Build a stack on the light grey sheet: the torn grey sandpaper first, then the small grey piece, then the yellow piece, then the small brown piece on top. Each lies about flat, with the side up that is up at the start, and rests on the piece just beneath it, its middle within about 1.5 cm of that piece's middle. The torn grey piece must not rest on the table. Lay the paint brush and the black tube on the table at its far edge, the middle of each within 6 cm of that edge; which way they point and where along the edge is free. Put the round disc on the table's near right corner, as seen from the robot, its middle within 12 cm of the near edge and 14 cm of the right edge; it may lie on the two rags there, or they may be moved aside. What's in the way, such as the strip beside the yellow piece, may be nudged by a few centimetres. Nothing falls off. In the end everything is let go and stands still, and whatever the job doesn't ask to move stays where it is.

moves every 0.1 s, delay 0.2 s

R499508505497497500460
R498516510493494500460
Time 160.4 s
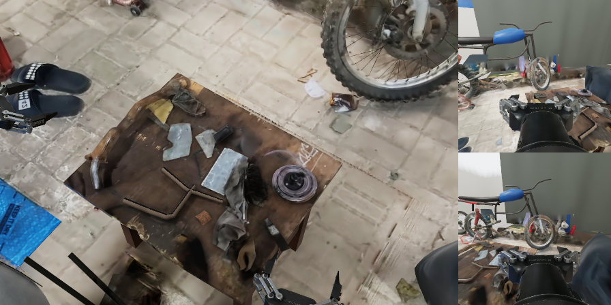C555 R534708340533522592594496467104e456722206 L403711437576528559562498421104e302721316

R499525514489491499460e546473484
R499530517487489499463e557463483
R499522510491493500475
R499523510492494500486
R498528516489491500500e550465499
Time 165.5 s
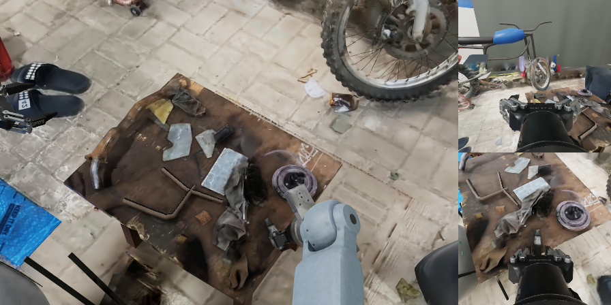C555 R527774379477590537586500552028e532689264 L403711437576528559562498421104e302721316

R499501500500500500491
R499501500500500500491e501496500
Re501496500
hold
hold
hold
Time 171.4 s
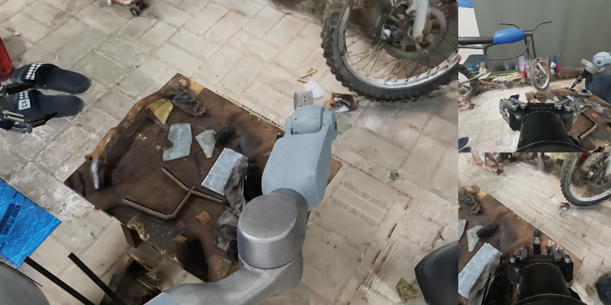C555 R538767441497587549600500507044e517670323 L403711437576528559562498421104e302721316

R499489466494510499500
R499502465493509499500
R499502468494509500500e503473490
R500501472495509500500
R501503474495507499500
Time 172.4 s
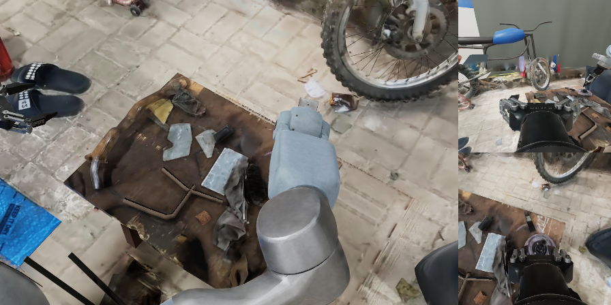C555 R537758418507593536597502476054e524645311 L403711437576528559562498421104e302721316

R501502492499502500500e494488505
R501501493499502500500e492485506
R503501492498502499500
R501501494
R500501497
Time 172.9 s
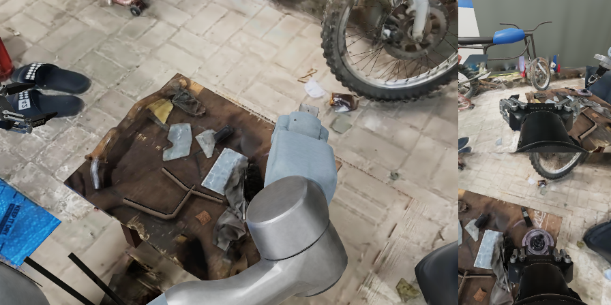C555 R538759414509594534596501472054e522639312 L403711437576528559562498421104e302721316

Re495493505
Re495493505
hold
hold
hold
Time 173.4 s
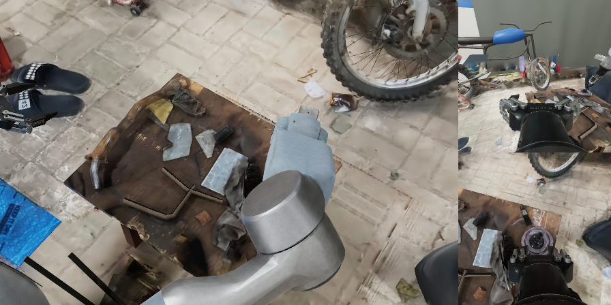C555 R538760412509594533596501471054e521638313 L403711437576528559562498421104e302721316

hold
R501506504
R501513506
R503515505
R503509503e493500511
R504506503e492498511
R504506503
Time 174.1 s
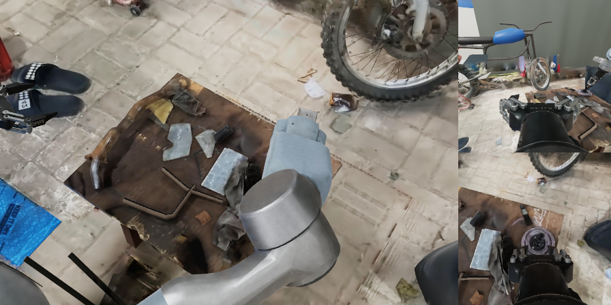C555 R538764414509594533596501471054e520640316 L403711437576528559562498421104e302721316

R504506503
R502508503
R502507503
R503507503e494503508
R502505502e494500508
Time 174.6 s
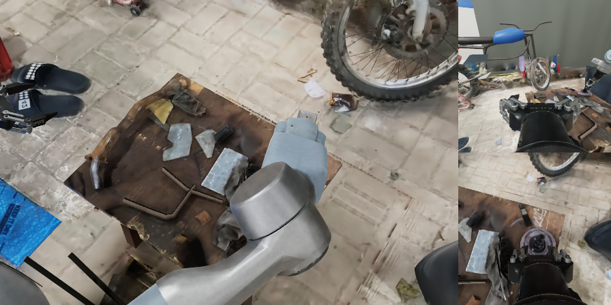C555 R538767416509594533596501471054e518641319 L403711437576528559562498421104e302721316

R503502501500501499467
R503500500500501500467
R502499501500500500475
R501500501500500500491
R502500500500500499491
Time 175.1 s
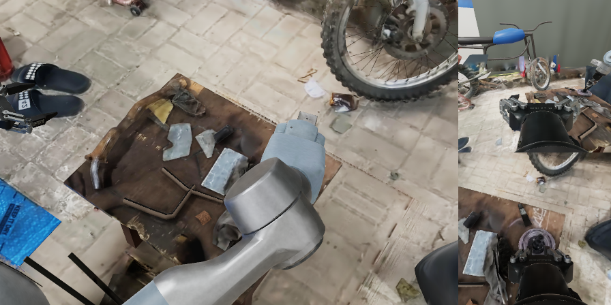C555 R539769416509594533596501471031e516642321 L403711437576528559562498421104e302721316

R501500500500500499491
hold
hold
hold
hold
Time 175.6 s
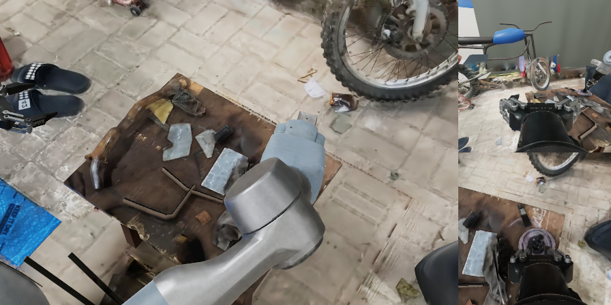C555 R539769416510594533596500471031e516641321 L403711437576528559562498421104e302721316

R500486500
R500472500
R494461491
R486460480
R476477473500498501490
R474492471
R474502467
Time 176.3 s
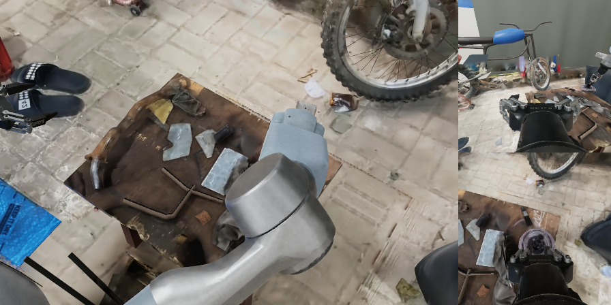C555 R536755411510594533596500471031e517630314 L403711437576528559562498421104e302721316

R475501468
R474500470
R475500469500498501490
R484500481
R485501480
